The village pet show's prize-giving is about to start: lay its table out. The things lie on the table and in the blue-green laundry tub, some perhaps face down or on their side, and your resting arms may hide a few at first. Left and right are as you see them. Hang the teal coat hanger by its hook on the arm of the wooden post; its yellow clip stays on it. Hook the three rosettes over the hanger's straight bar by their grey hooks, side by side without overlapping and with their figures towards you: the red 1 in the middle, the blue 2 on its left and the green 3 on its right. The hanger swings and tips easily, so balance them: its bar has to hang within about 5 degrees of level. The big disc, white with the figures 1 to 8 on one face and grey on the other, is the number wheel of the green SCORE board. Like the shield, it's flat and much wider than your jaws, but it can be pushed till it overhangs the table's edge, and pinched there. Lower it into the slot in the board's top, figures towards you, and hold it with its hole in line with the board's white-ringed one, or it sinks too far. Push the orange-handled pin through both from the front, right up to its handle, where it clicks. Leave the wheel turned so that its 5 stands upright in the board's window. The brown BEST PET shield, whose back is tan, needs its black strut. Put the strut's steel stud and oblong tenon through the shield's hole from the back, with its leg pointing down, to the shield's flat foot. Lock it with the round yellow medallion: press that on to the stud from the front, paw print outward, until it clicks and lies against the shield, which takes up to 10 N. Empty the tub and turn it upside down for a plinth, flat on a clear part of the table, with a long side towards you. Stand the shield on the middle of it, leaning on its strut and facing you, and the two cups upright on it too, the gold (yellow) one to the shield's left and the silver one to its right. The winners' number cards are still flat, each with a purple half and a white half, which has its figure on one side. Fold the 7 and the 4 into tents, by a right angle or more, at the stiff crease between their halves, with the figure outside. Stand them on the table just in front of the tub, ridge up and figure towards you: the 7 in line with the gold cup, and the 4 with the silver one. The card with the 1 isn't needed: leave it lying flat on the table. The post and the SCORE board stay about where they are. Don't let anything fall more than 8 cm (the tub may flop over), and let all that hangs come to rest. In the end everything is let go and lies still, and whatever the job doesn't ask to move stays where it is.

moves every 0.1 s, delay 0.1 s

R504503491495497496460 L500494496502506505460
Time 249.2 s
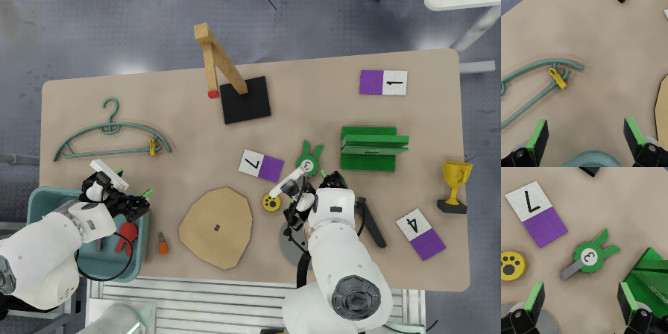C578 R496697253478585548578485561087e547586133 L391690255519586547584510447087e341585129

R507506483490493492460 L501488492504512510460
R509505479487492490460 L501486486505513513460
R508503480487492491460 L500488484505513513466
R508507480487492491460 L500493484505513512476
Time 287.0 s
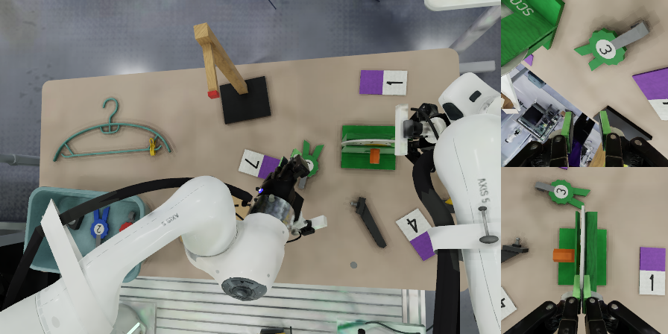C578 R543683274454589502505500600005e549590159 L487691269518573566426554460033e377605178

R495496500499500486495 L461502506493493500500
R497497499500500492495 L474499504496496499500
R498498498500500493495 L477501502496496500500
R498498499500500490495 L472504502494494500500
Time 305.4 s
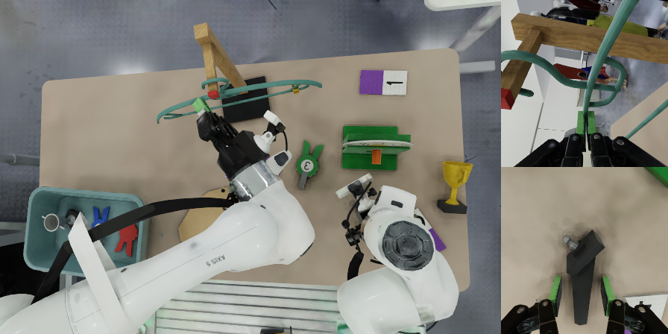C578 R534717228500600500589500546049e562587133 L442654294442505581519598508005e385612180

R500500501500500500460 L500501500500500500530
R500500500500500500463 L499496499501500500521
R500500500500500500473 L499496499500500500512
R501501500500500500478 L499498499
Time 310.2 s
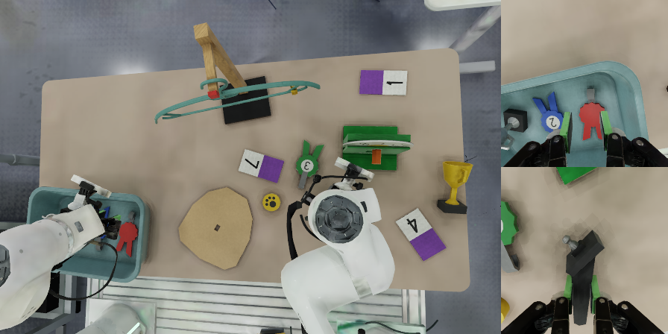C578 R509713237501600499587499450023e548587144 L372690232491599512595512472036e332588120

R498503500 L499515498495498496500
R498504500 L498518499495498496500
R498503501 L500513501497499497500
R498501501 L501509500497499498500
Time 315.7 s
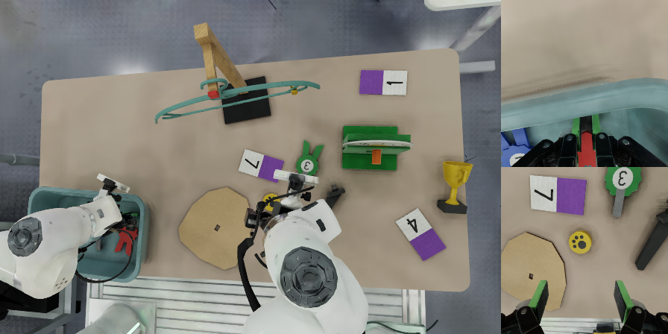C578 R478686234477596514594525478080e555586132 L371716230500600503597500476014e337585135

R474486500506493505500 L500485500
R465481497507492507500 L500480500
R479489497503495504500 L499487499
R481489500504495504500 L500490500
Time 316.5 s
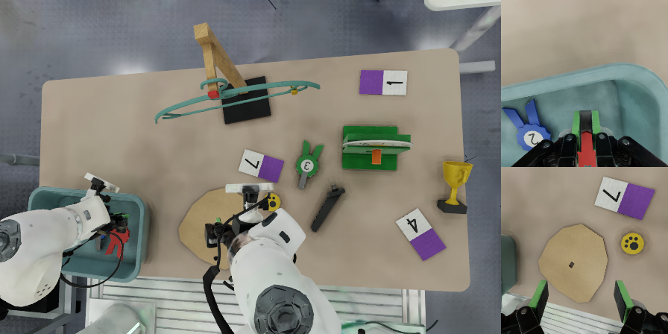C578 R458674232462590523592539501080e556586131 L371704230500600503597500476014e334586128

R474486500507494505500 L501487500
R465482498508493506500 L501480500
R478490499504495503500 L500487500
R480490502505496503500 L502492500497503497490
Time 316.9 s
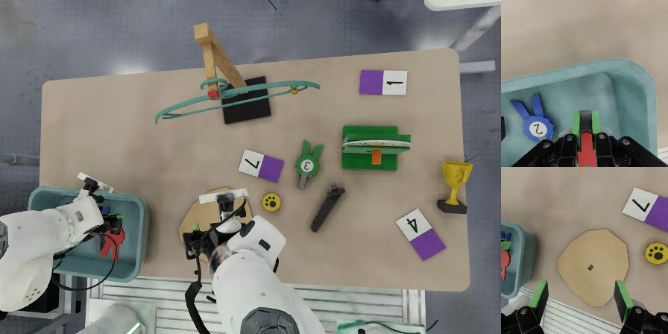C578 R448669231455585527589543512080e555586132 L371699230500600503597500476014e332587125

R475485501507494504500 L504492501495507494490
R465481497509493505500 L506486503493509492490
R477490499505495503500 L504491503495505495490
R480490502505496503500 L505493502495505495490
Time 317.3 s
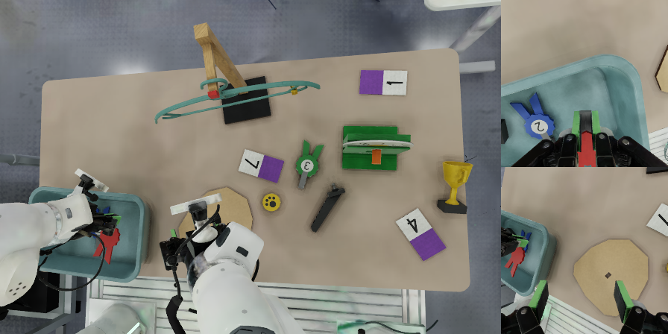C578 R437662230448580531585546524080e553586133 L372694230507600496594492468014e331587126

R475485500507495504500 L506492501495508494490
R465481498509494505500 L506486502494509492490
R477491499506496503500 L503491503496505495490
R480490502506496503500 L504493503496505494490
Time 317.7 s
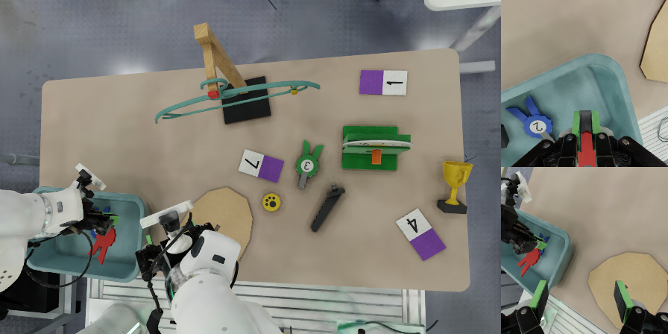C578 R427656230442574535581547535080e550586135 L374690230514598489590482460014e330586129

R475485500508495504500 L505491502495507492490
R465480498509494505500 L506486503494508491490
R477491500506496502500 L504491503496505495490
R480489502506497502500 L505493502497505494490
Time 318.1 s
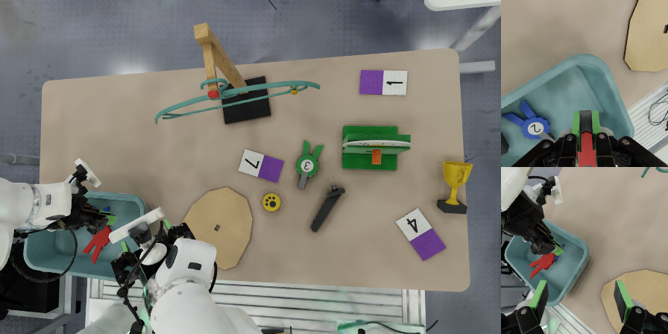C578 R417650229436567538576547546080e546586137 L375686231522596481584471454014e330586133

R476484500508496503500 L505491501496507492490
R466481498510495504500 L504486503495508490490
R477492500506497503500 L504491504497505494490
R480490502507497503500 L506493503497505494490
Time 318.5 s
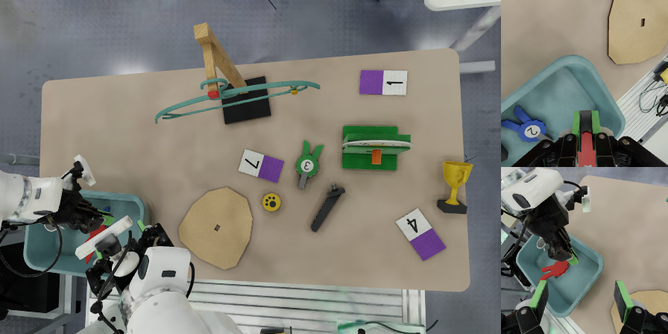C578 R406644228431560541571544555080e541586139 L377681231530592474576461448014e331586137

R476484500509496503500 L505491501496507492490
R466480498510495504500 L505486504495507490490
R477491500506497502500 L503491505497505494490
R493497503 L506489503497506491490
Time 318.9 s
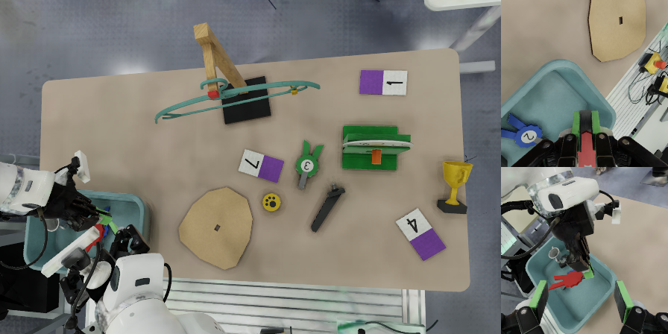C578 R396638227426551543565540564080e536587141 L378677232537587467567451444014e333586141

R502500502 L507484502496509486490
L506478505494510483490
L507479506495511484490
L510480506496510484490
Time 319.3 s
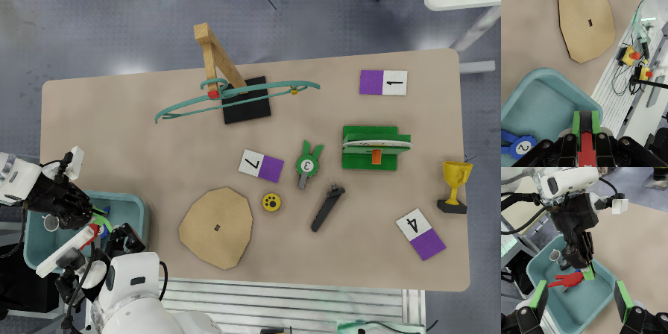C578 R396638227426551543565540565080e535587142 L381670232548576457548436440014e336586148

L508480505496509483490
L506479505496508482490
L506479505496508482490
L507480506497508482490
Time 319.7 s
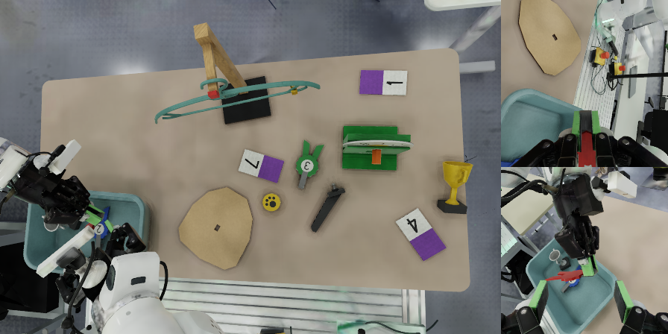C578 R396638227426551543565540565080e535587142 L384661233559560446522424439014e343588157

L507480506498507482490
L507480506498506482490
L506479505498506482490
L506479505498505481490
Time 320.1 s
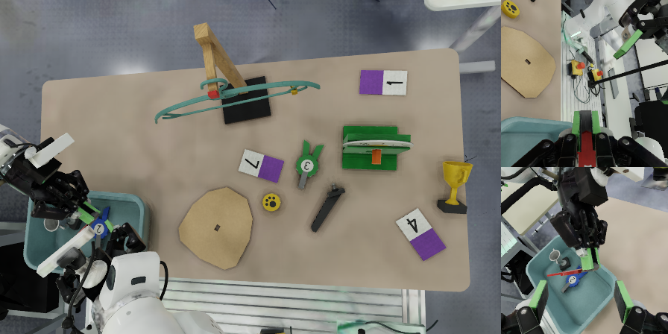C578 R396638227426551543565540565080e535587142 L387652234566542438495420440014e348591167

L507480506498504481490
L507479506498503481490
L507479506498503481490
L507481505499503482490
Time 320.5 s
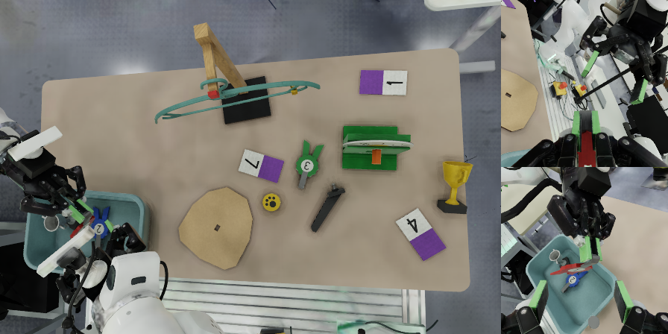C578 R396638227426551543565540565080e535587142 L390643236571521433469424443014e350595174

L506486505499502485490
L505488504499501489490
L502493503500500494490
L502495503500500495490
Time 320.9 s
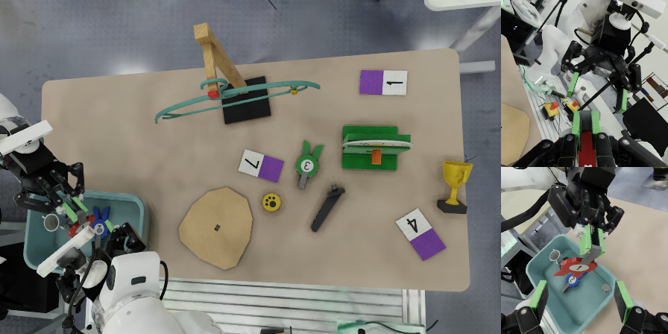C578 R396638227426551543565540565080e535587142 L392637237572506431454430446014e351598179

L502494503500500494490
L503494503499500493490
L503495503500499493490
L503494503500499493490
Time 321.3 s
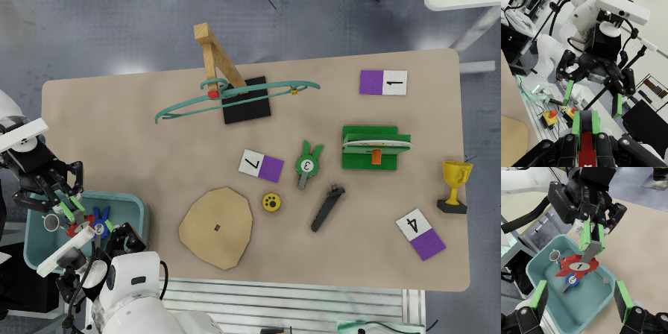C578 R396638227426551543565540565080e535587142 L392635237572501431449433446014e351598180

L502494502500500494490
L501497502500500496490
L501500502
L501501502
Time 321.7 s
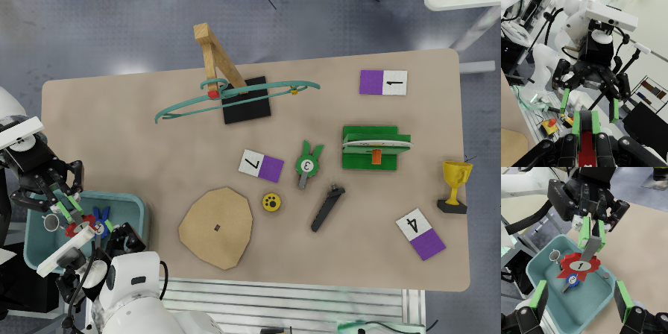C578 R396638227426551543565540565080e535587142 L393632238572495431443438446014e351599181

L501501502
L501501502
L501501502
L501502501
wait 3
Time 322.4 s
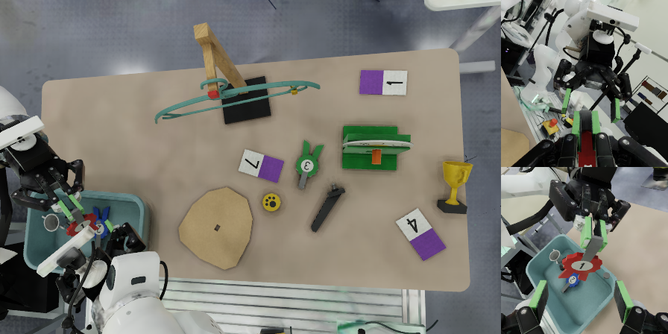C578 R396638227426551543565540565080e534587143 L393633238572495431443438446014e351599181

hold
R493504505501501501500
R488507509
R486509510501502501500
R490505507
R494502504
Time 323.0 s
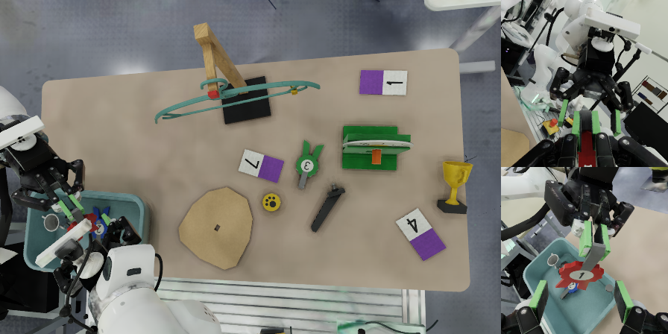C578 R391641230426549545566540564080e530588145 L393633238572495431443438445014e351599181

R495503504
R494504504
R494503504
R495503503
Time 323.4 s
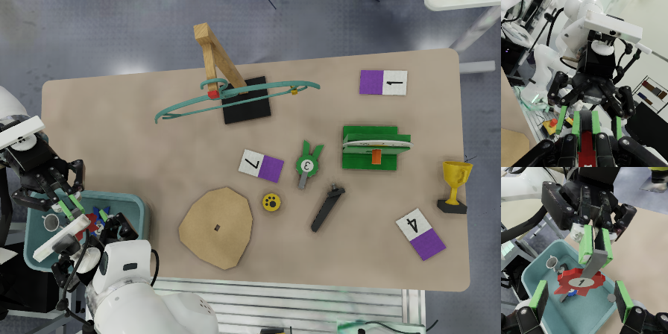C578 R389642232426550545566540564080e527589147 L393633238572495431443438445014e351599181

R494503503
R497502502
hold
hold
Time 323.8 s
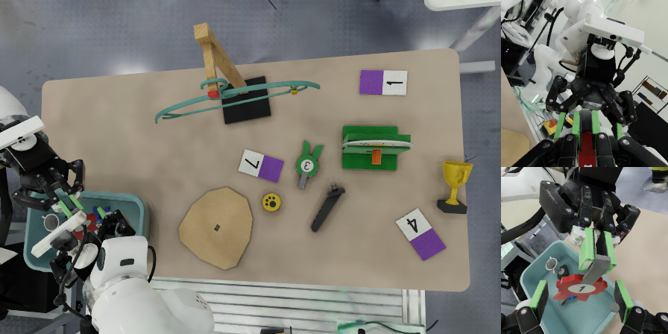C578 R387643233426549545566540564080e526590148 L393633238572495431443438445014e351599181

hold
hold
R501500500500500501460
R501500500500500500460
R500500500500500500460
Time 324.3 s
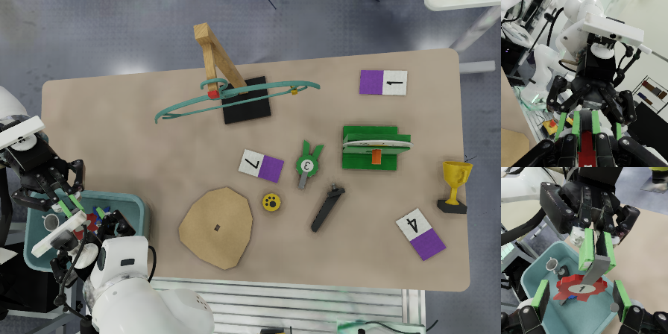C578 R387643233426549545566540564072e526590148 L393633238572495431443438445014e351599181

R500500499500500500460
R499500500500500500460
R499500500500500500460
R499500500500500500460
